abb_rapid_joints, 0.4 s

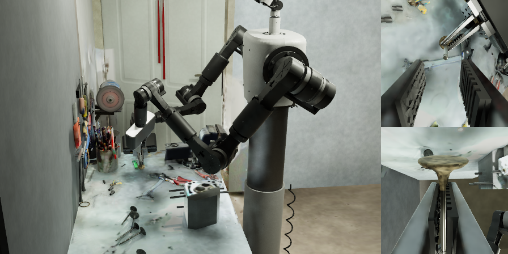R joints -56 85 57 -57 88 69 97, 546 35 125, -4 92 -40, -100 -3 4, 5. L joints -122 -104 119 -97 -30 110 -11, 544 98 217, 3 -49 -87, -60 -71 38, 28. Camera 521 1776 909, -10 -93 -34, -99 10 0
T_ROB_R: MoveAbsJ [-55.7,85.2,57.2,-57.4,88.2,68.5,97.0], vmax, fine, tool0;
T_ROB_R: g_MoveTo 4.6;
T_ROB_L: MoveAbsJ [-121.7,-104.1,118.6,-97.0,-29.6,109.9,-11.2], vmax, fine, tool0;
T_ROB_L: g_MoveTo 27.8;

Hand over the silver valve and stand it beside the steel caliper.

T_ROB_R: MoveAbsJ [-53.8,86.7,56.0,-60.2,86.2,67.7,101.9], vmax, fine, tool0;
T_ROB_R: g_MoveTo 0.0;
T_ROB_L: g_MoveTo 28.4;
